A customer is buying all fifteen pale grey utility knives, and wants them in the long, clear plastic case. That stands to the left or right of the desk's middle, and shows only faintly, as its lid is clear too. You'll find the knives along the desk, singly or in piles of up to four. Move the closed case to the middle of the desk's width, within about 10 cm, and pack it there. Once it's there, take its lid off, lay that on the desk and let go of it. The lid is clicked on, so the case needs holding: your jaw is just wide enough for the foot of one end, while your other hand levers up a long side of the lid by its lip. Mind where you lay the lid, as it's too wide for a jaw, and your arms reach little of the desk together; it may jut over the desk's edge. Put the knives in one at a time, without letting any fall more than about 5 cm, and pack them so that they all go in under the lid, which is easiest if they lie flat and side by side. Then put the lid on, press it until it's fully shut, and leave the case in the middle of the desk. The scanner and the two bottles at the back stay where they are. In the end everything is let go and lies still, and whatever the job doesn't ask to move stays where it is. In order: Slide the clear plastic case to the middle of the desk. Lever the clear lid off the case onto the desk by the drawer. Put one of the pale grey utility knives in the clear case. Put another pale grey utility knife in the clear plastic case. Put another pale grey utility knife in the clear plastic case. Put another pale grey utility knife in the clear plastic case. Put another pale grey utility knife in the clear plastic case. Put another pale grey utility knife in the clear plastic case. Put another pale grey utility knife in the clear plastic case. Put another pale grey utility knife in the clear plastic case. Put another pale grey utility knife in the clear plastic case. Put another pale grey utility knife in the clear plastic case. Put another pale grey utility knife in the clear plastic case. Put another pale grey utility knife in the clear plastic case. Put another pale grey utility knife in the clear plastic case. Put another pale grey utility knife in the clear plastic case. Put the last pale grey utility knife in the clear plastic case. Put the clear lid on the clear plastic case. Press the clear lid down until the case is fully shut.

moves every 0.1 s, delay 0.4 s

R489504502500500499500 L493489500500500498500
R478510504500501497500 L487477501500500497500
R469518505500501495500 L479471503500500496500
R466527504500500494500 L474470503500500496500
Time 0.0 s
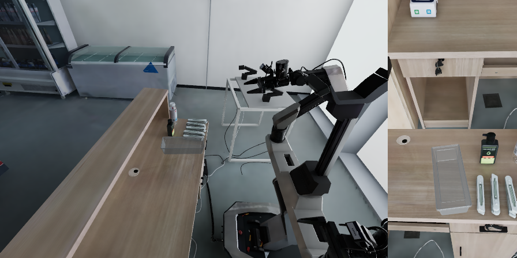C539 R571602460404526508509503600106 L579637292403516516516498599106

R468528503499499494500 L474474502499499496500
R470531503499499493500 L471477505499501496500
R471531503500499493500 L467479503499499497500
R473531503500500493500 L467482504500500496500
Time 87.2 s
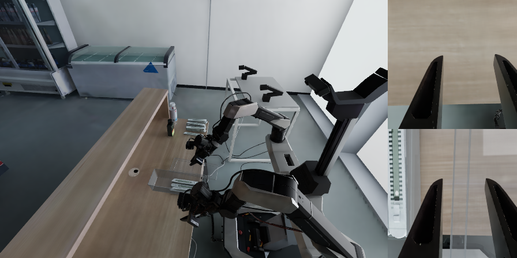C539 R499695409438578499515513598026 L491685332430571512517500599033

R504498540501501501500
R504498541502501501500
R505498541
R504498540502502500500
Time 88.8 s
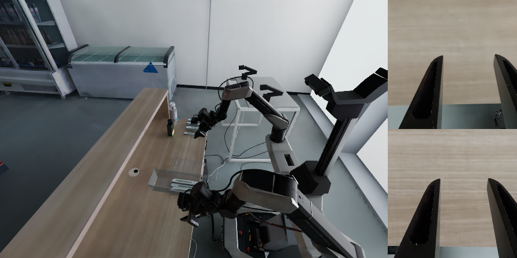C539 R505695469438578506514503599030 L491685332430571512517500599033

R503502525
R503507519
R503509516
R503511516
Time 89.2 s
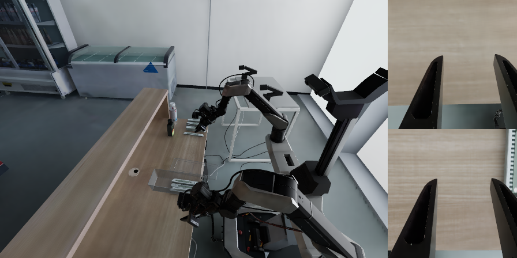C539 R506694483437577508515501599034 L491685332430571512517500599033

R503510515
R502509511
R502507509
R502506508
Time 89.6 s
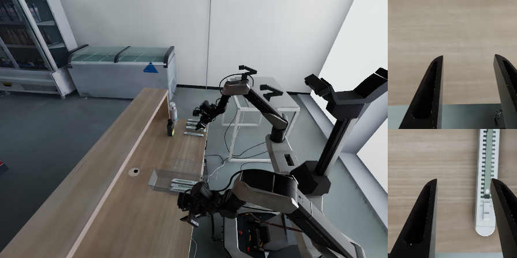C539 R507695491437577509515501599034 L491685332430571512517500599033

R501505508
R501505508
R501505507
R501504504
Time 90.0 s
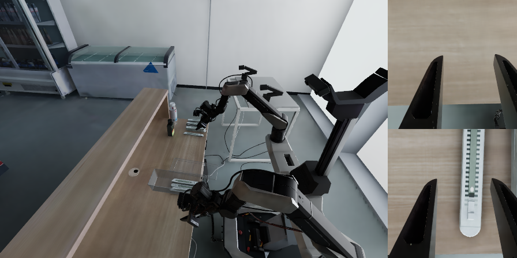C539 R508698495437577509515501599034 L491685332430571512517500599033

R500503502
R500502500
hold
hold
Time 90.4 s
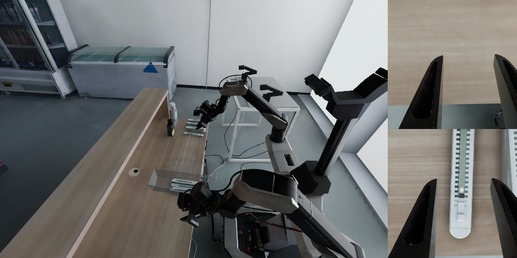C539 R508699497437577509516501599034 L491685332430571512517500599033

hold
R501513500501501501500
R501524500501503501500
R505538498500504499500
R506545497499503498500
R505540495
R504533496
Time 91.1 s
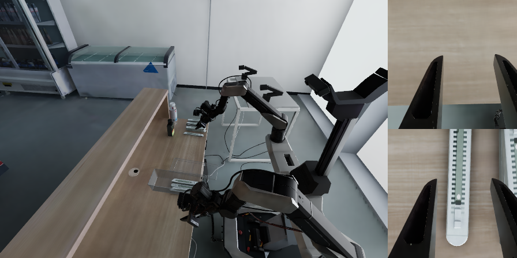C539 R507700498435575511516500599034 L491685332430571512517500599033

R501518497500501498466
R500507498500501499466
R499501497500500500478
R499500497500500500479
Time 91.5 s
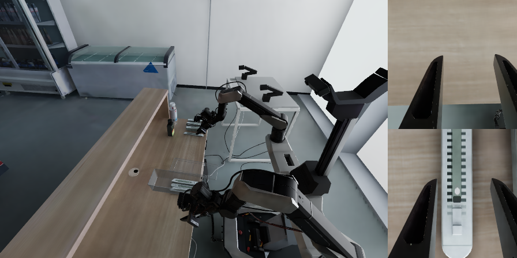C539 R509714498436576513519500598034 L491685332430571512517500599033

R499500497500500500479
R499483493
R498466490
R494457475
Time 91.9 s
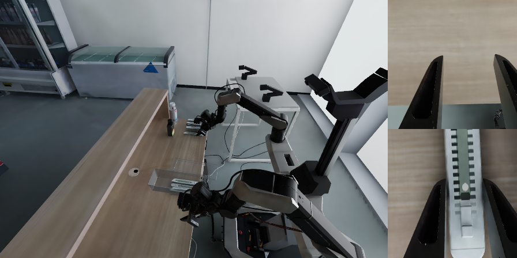C539 R509716498437576513520499598022 L491685332430571512517500599033

R487453463501499503490
R488461455500498502490
R490469458
R493474465
R494479464
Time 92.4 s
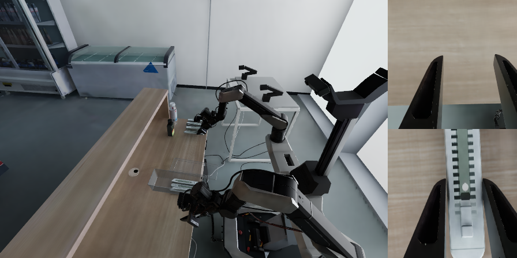C539 R510710495439578514522500598022 L491685332430571512517500599033

R494483462
R493487461
R494491460
R495494459500498501490
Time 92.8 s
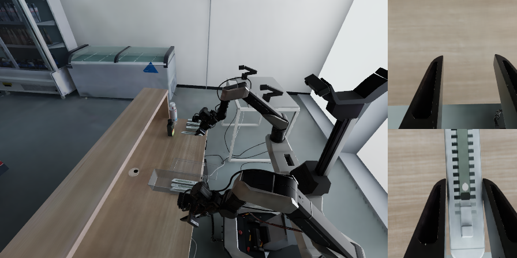C539 R506699478438577513521500598022 L491685332430571512517500599033

R494495459500497501490
R494495459
R493495460
R494496459
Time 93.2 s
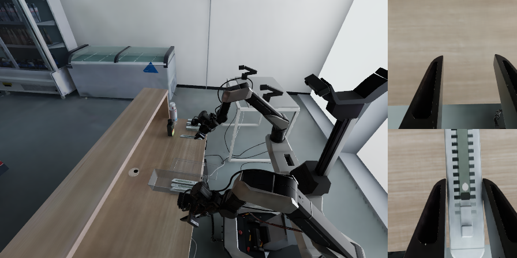C539 R505696464438578513521500598022 L491685332430571512517500599033

R494497459
R495499459
R496499459500498500490
R496499459
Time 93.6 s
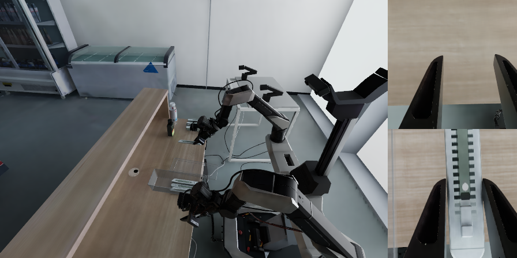C539 R503694450438577513520500598022 L491685332430571512517500599033

R495499459
R495499459
R495499459500498500490
R496500459
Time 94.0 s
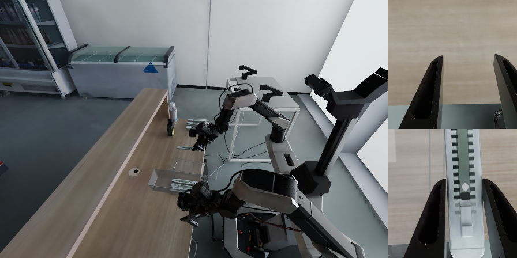C539 R502694437438577512519500598022 L491685332430571512517500599033

R495499460
R496500459
R496500458500498500490
R496500459
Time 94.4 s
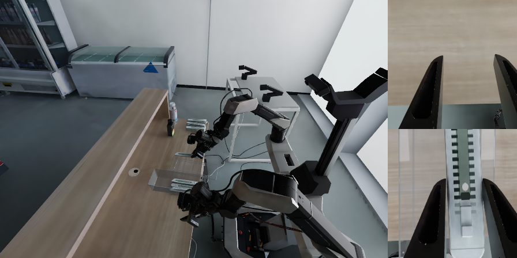C539 R500693422438577512518500598022 L491685332430571512517500599033

R496501460
R496502463
R497503467
R498503475
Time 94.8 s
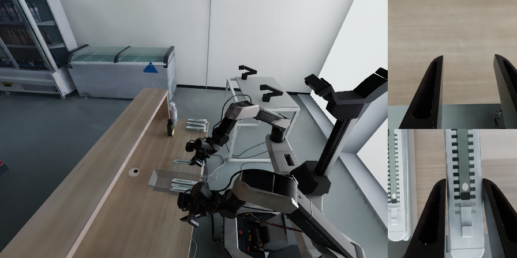C539 R499693406438578511517500598022 L491685332430571512517500599033

R498505481
R498507485
R498508488500499500490
R499507490
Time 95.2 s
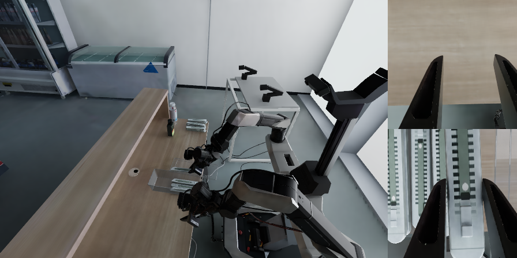C539 R497693394438578510517500599022 L491685332430571512517500599033

R499505492
R499504492
R499503492
R499504492
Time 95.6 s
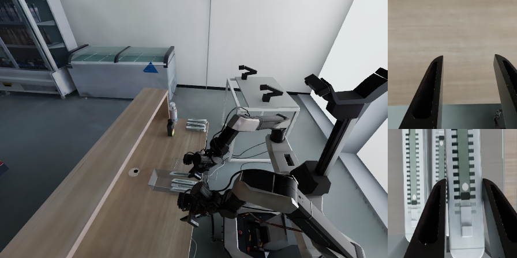C539 R497695388438578510516500599022 L491685332430571512517500599033

R499503493
R500502496
hold
hold
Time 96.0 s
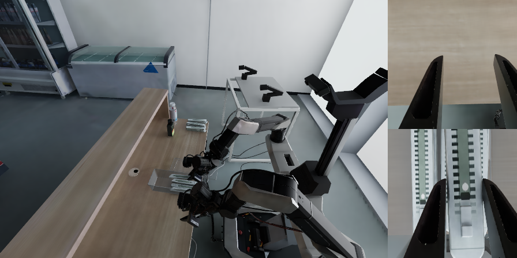C539 R496696385438578510515500599022 L491685332430571512517500599033

hold
R499506500
R498514499499501501490
R499525499
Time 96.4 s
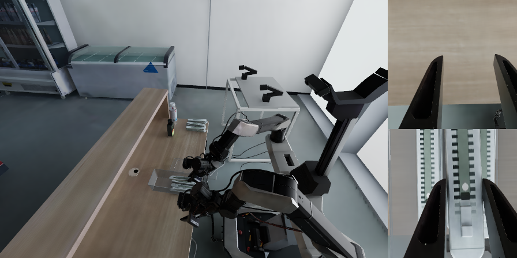C539 R496697384438578510515500599022 L491685332430571512517500599033

R499531501
R500529502
R500524502
R499513502500500500514
R498505503500500500505
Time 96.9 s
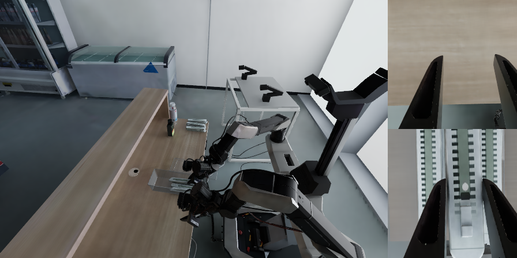C539 R496701384437577509516501599022 L491685332430571512517500599033

R498500503
R498500503
R498500503
R498499503
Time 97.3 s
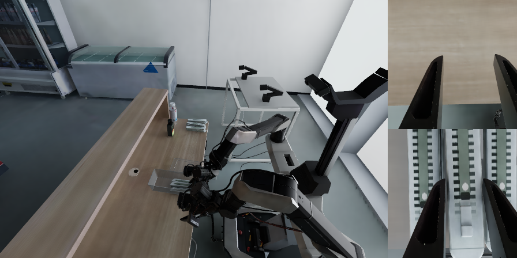C539 R497710383438578510516500599026 L491685332430571512517500599033

R498499502
R499481501
R500464500
R499451505
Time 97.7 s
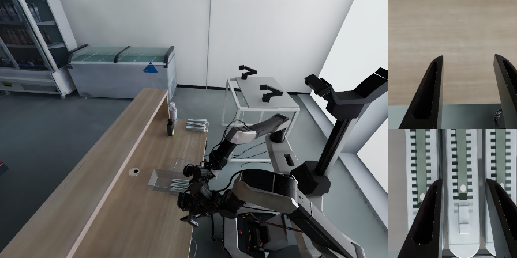C539 R497711383438578510516500599027 L491685332430571512517500599033

R498449511
R502466524
R502482535
R503493533
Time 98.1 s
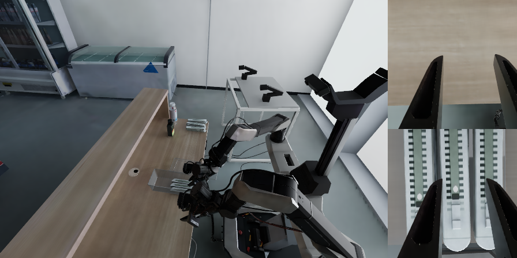C539 R497704385439578510516500599027 L491685332430571512517500599033

R503496534
R504497534
R505496537500500500500
R503495540
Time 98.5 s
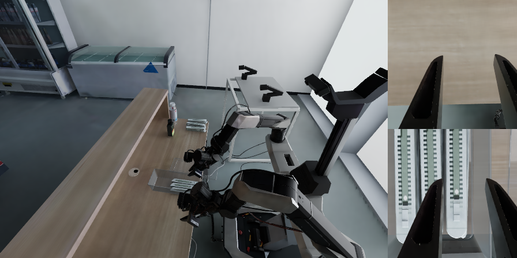C539 R497694393437577509516501599027 L491685332430571512517500599033

R504495541500500501500
R504496539
R505497540
R504497540
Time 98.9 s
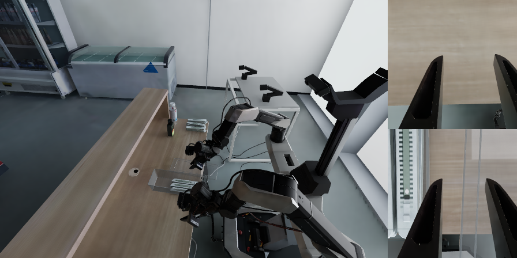C539 R499695406438578509515500599027 L491685332430571512517500599033

R505497540
R505497540500500500500
R505498540
R504498540
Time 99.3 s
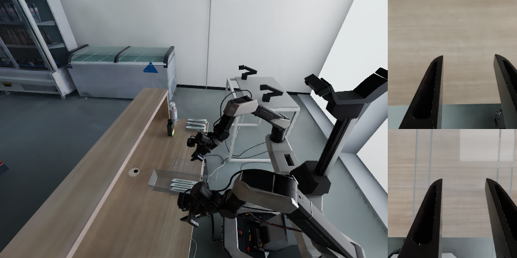C539 R500694420437578508514500599027 L491685332430571512517500599033

R505498540500501501504
R505498540
R505499540
R505499540
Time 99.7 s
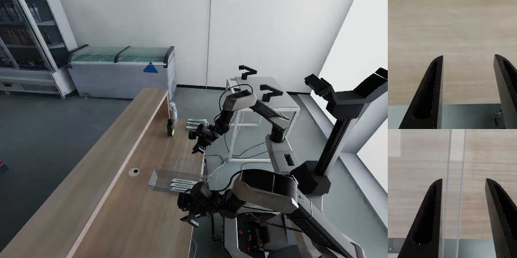C539 R502694432437578507512501599027 L491685332430571512517500599033

R505499541
R505499540501501500500
R505499540
R505499540
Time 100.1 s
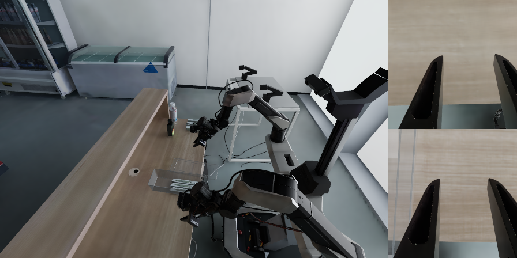C539 R503694448437577507512501599030 L491685332430571512517500599033

R505499539500500500500
R506499540
R506499541
R505499540
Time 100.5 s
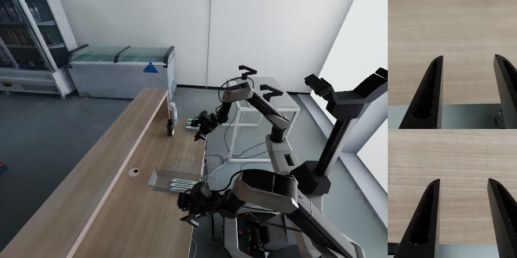C539 R505694462437577507511500599030 L491685332430571512517500599033

R505499540
R505500541
R505501540
R505502540500501500505
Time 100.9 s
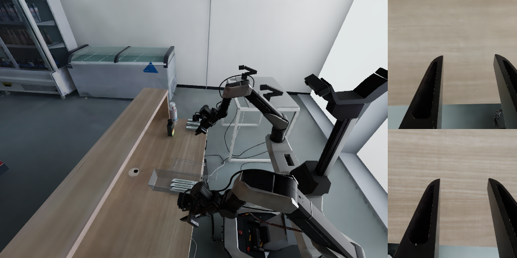C539 R507694476436577506510500599030 L491685332430571512517500599033

R505504539500500500505
R506505537
R504505525
R503508518
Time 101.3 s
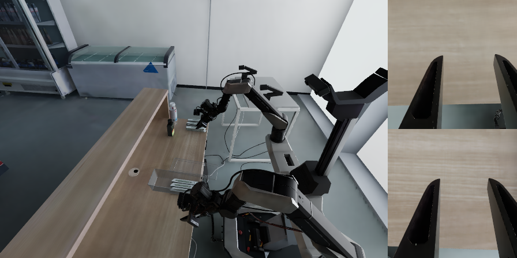C539 R508692491435576506510500600031 L491685332430571512517500599033

R503511515
R503512515
R504511514
R503509510
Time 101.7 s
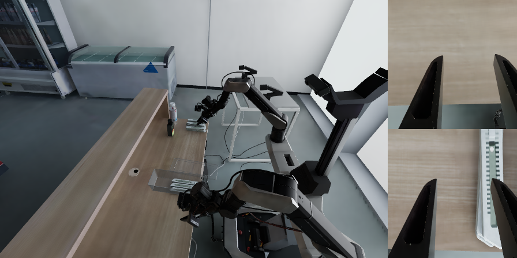C539 R509693503435576507510500599034 L491685332430571512517500599033

R502507508
R502507507
R502506507
R502506507
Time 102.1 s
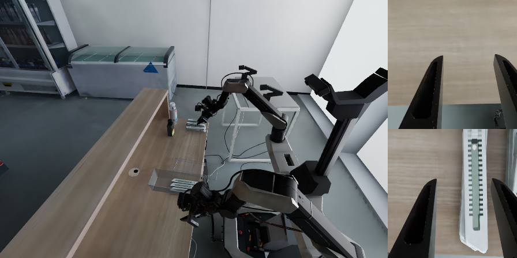C539 R510696507435576507510500599034 L491685332430571512517500599033

R502506507
R501505504
R501504501
R500502499
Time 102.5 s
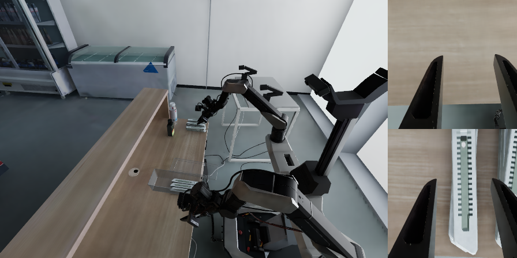C539 R510697510435576507510500599034 L491685332430571512517500599033

hold
hold
hold
hold
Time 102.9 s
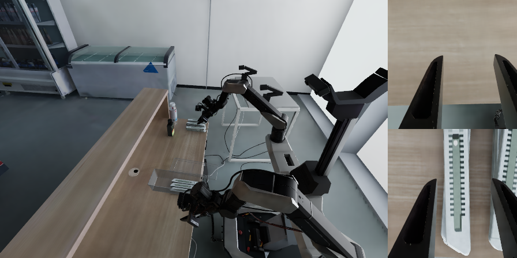C539 R511698512435576507510500599034 L491685332430571512517500599033

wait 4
R504509499
R508517498500499499500
R510526496
R510531496
R507528498
R505524498
R503513499499500499465
R502506499499500500465
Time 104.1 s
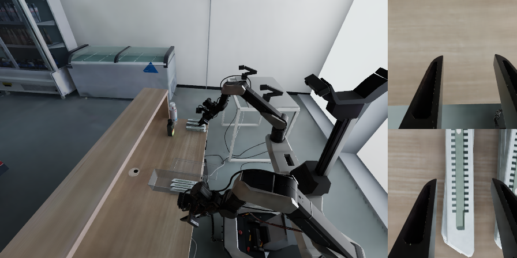C539 R512703511435576506509500600034 L491685332430571512517500599033

R501501500499500500479
R501500500500500500479
R501500500500500500479
R500484496
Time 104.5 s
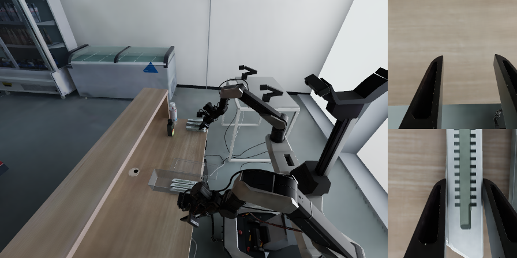C539 R514711510436577506509500600022 L491685332430571512517500599033

R499468492
R495464481
R489466471502500503490
R490475464
R492480461
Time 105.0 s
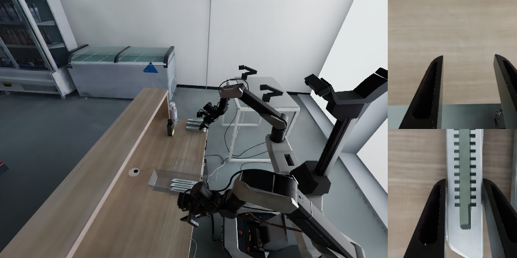C539 R515710510438578505509502600022 L491685332430571512517500599033

R492481462
R492481464
R492485462
R492487461502499501490
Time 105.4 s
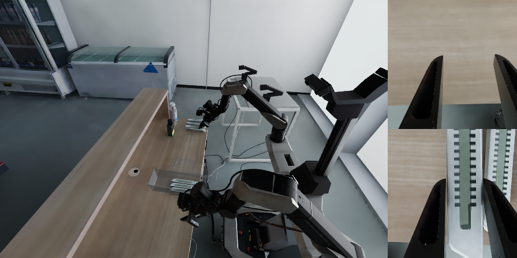C539 R513701500437578506511501599022 L491685332430571512517500599033

R493490460
R492492458502499501490
R493494459
R493495459502498500490
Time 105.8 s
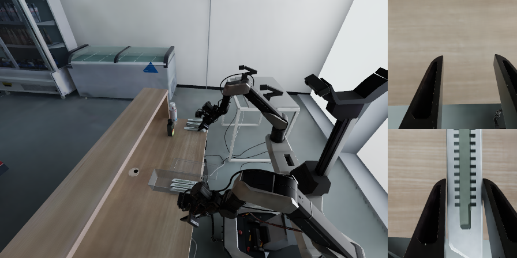C539 R511697489437578506511501599022 L491685332430571512517500599033

R494496459
R494495458502499501490
R493495459
R493495458502499501490
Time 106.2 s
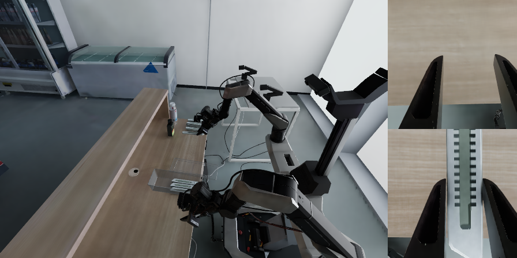C539 R509695473438578509512497599022 L491685332430571512517500599033

R493496459
R493497459502499501490
R494497458
R494499457502499500490
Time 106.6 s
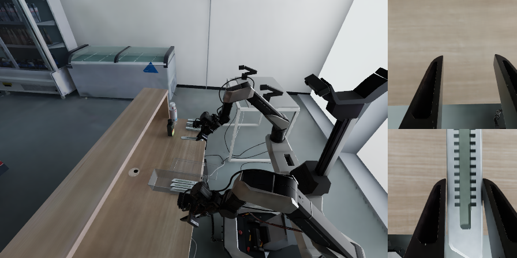C539 R507695460438577512512495599022 L491685332430571512517500599033

R494499459
R494498458501499500490
R495499459502500500490
R495499459
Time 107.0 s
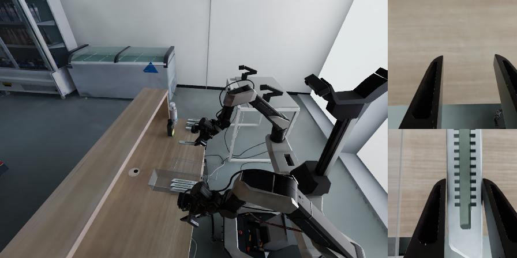C539 R505693446437576515513492599022 L491685332430571512517500599033

R495499458502499500490
R495499459
R494499459502499500490
R495500459
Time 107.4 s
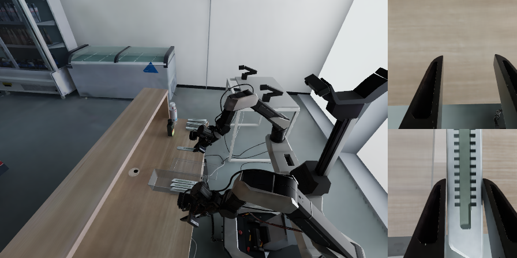C539 R503693432438576517514490598022 L491685332430571512517500599033

R495500458502500500490
R496500459
R496501460501499500490
R496503465502499500490
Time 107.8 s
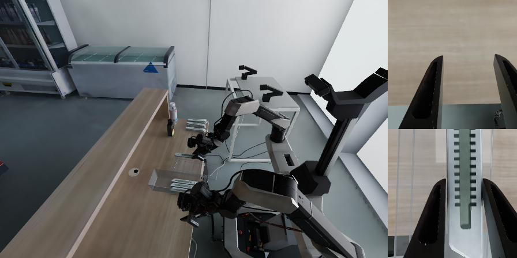C539 R501692418438576519515487598022 L491685332430571512517500599033

R496503470
R498504477
R499506482
R499506486
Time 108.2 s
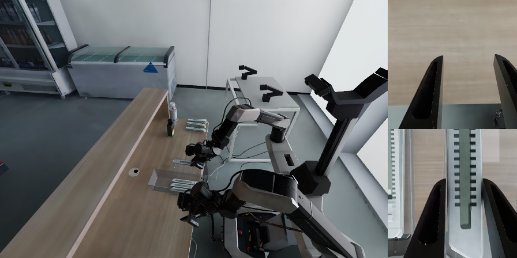C539 R499692406439576521515485598022 L491685332430571512517500599033

R499506487
R500506489
R500505490
R500504491
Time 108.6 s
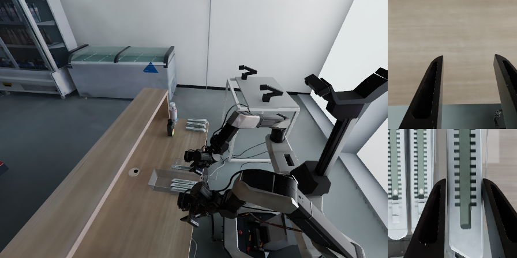C539 R498692397439576522515484598022 L491685332430571512517500599033

R499503491501501501490
R500503491
R501503492
R501502495
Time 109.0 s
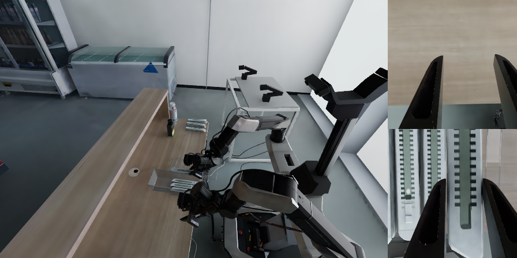C539 R498695393439576522515484598022 L491685332430571512517500599033

R500500498
R500499498
R500498499
hold
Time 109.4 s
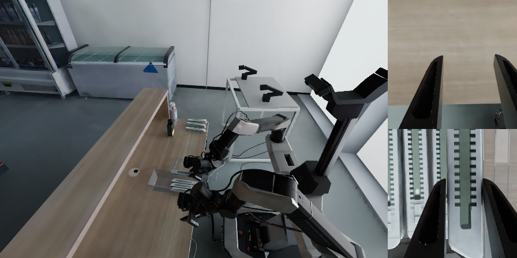C539 R497696391439576523516483597022 L491685332430571512517500599033

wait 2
R500507499
R499516499
R499526500
R500533501
R501530501
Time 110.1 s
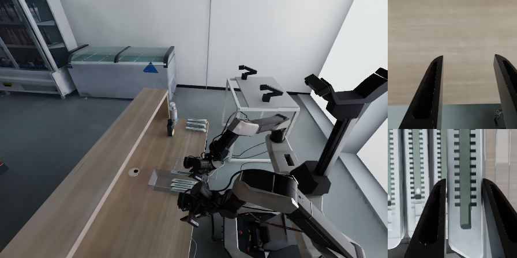C539 R497696391439576523516483597022 L491685332430571512517500599033

R501525502
R500513502500500499514
R499505502500501499505
R498501502
